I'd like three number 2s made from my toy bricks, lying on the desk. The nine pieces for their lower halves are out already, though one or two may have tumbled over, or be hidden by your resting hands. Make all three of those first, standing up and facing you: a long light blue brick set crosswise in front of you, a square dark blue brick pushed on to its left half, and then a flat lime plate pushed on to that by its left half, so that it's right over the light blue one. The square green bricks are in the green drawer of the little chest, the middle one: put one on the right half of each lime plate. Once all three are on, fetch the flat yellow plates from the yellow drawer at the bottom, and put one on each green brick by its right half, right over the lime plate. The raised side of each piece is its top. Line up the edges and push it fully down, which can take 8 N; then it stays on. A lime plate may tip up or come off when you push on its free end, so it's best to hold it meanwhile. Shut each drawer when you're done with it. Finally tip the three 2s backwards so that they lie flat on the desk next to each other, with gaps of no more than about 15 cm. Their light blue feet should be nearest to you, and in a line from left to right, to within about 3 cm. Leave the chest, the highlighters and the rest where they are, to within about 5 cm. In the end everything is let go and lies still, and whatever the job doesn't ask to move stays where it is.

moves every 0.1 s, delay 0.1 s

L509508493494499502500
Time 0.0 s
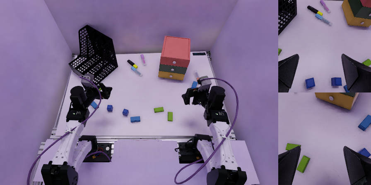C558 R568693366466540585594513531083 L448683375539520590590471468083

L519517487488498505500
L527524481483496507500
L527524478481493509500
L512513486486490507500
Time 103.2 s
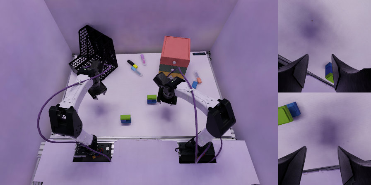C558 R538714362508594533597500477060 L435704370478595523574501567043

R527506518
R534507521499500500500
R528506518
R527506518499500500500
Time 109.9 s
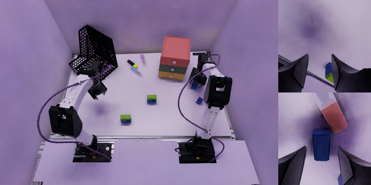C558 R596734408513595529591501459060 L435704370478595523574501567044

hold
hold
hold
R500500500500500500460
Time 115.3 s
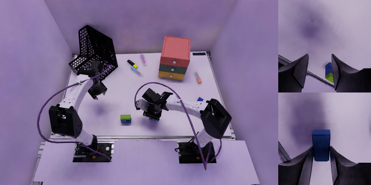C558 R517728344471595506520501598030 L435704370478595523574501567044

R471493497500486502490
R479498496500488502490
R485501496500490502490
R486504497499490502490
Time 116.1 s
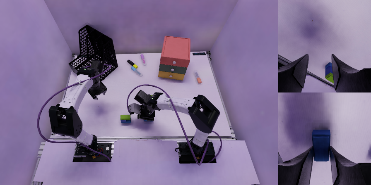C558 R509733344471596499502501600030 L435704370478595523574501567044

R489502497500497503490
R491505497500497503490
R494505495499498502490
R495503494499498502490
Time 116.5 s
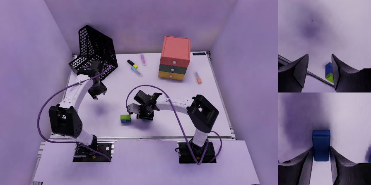C558 R507734345469595500501500600030 L435704370478595523574501567044

R496501494499498501490
R496500494498498501490
R497500493498498501490
R497500493498498501490
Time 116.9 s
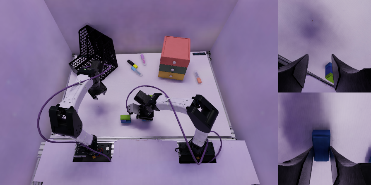C558 R507734345469595500500500600030 L435704370478595523574501567044

R497499494
R498499496
R499499498
hold
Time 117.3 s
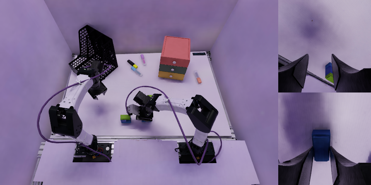C558 R506734344468595499499501600030 L435704370478595523574501567044

hold
hold
R501500500500500500514
R501500500500500500514
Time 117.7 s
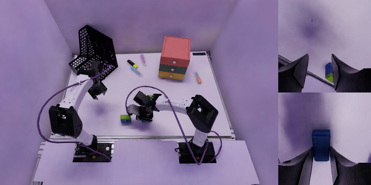C558 R506734343468595498499501600030 L435704370478595523574501567044

R501500500500500500512
hold
hold
hold
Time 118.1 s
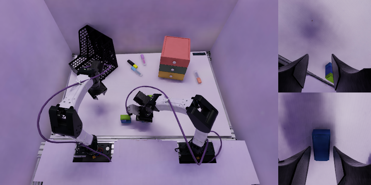C558 R506735343468595498499501600043 L435704370478595523574501567044

hold
R500494500
R500488500
R500481500
R499474501
R501463505502501502500
R504454509503503503500
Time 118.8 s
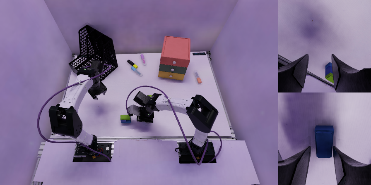C558 R508734342471596496499504600043 L435704370478595523574501567044

R518459513503506503500
R531468517502508502500
R542479519502510501500
R548488516501510500500
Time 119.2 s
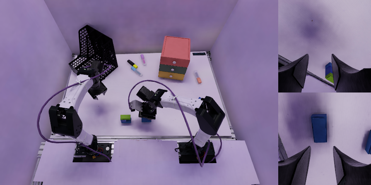C558 R512724346468595500504501600043 L435704370478595523574501567044

R550494511500509499500
R548495512500508500500
R533495509500506500500
R533495509500505501517
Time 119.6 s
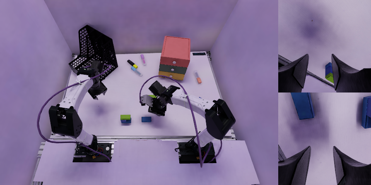C558 R527723350469595504515501599043 L435704370478595523574501567044

R534495509500505501517
R543496511500507501513
R535495509500506500500
R533495508500505500500
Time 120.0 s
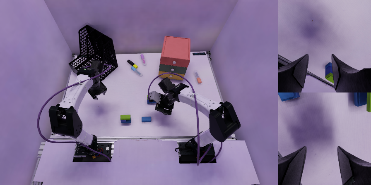C558 R538723354469595506523501597059 L435704370478595523574501567044

R534496507500505500500
R542496509499506500500
R535496507500506500500
R533495506500504500500
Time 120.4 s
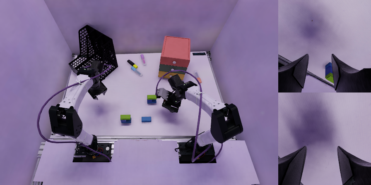C558 R549722358470595509531501595059 L435704370478595523574501567044

R533496506500504501500
R541496508500506501500
R534496506500506501500
R532496506500504500500
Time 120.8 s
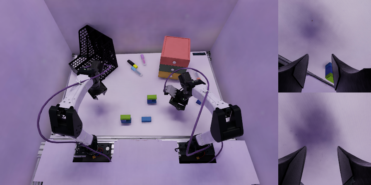C558 R560722361470595511538501593059 L435704370478595523574501567044

R532495507500504501500
R540495510500506501500
R533495510500506501500
R531495512500504501500
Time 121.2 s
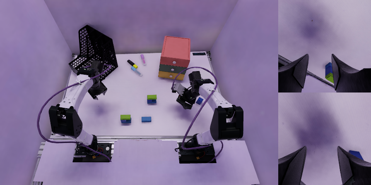C558 R571722363471595513545501589059 L435704370478595523574501567044

R531494515500504501500
R537493517500506501500
R543493518500508500500
R539494516500506501500
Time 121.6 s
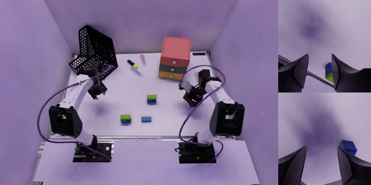C558 R582722367472595515551501586059 L435704370478595523574501567044

R533494513500505501500
R521494509
R516494507
R514494507500501501500
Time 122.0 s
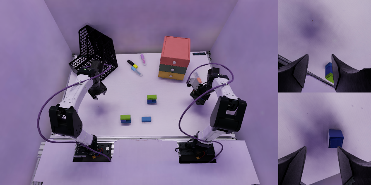C558 R591722370473595517556501583059 L435704370478595523574501567044

R516495508500503501500
R516496507500503501500
R513495506500503501500
R509495505
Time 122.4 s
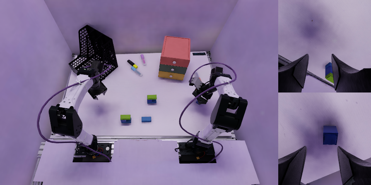C558 R595722371474595517558501582059 L435704370478595523574501567044

R508496506
R508498506500502501500
R510499506
R510499506
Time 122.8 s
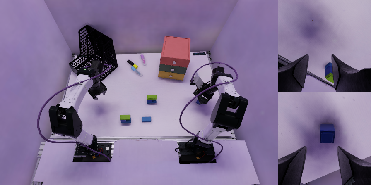C558 R597723372474595517559501581059 L435704370478595523574501567044

R508497507
R505495507
R504495507
R504495506
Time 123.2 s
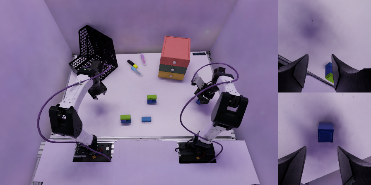C558 R599723372474595517559502581059 L435704370478595523574501567044

R504495506
R503495505
R501497502
hold
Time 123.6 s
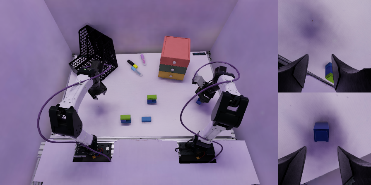C558 R600722374474595519560500580059 L435704370478595523574501567044

R499501498
R499501498
hold
hold
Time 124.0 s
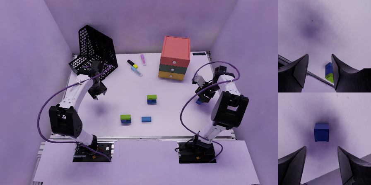C558 R600722373473595518560501580059 L435704370478595523574501567044

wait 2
R497505502
R494511504500499500500
R493515505
R493519505
R493520502
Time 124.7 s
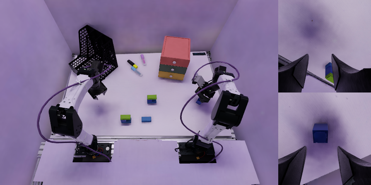C558 R600723374473595519559501581059 L435704370478595523574501567044

R494520500
R495518499
R495514499
R495514499
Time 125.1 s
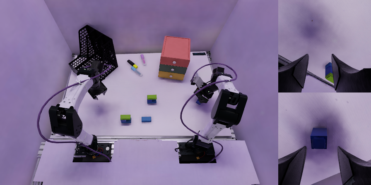C558 R599727375473595519559501581059 L435704370478595523574501567044

R494515498
R494517498
R494516497
R494513497
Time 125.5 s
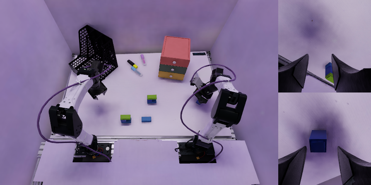C558 R599729376473594519559500581059 L435704370478595523574501567044

R495510497
R495508497
R495508496
R495508496
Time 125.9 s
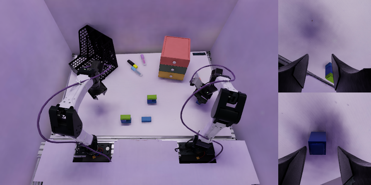C558 R599730376473594519559500581059 L435704370478595523574501567044

R496507496
R498504498
hold
hold
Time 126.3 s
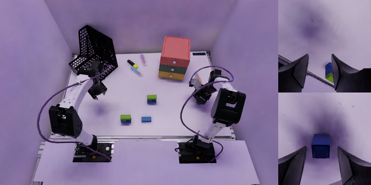C558 R598732375473595518559501581059 L435704370478595523574501567044

hold
hold
R500500499499500500460
R500500499499500500460
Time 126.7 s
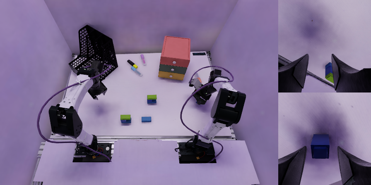C558 R598732375473594518559501580054 L435704370478595523574501567044

R500500499500500500468
R500499499500500500488
R500499499500500500488
R500499499500500500487
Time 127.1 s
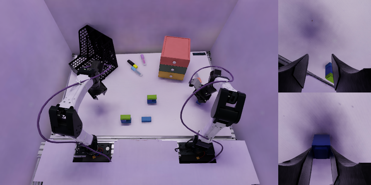C558 R598732375473595518559501580031 L435704370478595523574501567044

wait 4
R499487497500501500490
R498475495500503500490
R484473491500506500490
R471471491502510499490
R463473493503512499490
R459481488502514499490
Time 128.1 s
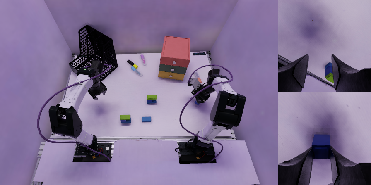C558 R591727372472595518562504578031 L435704370478595523574501567044

R462488488501517499490
R462491488501518499490
R475492496503515498490
R476490499504515498490
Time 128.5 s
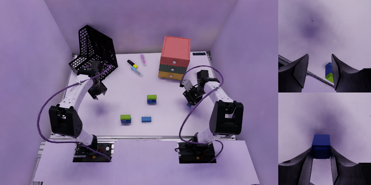C558 R577725366474595518569506572031 L435704370478595523574501567044

R474491499505516498490
R466491496504517498490
R473491499505514499490
R474490500505516499490
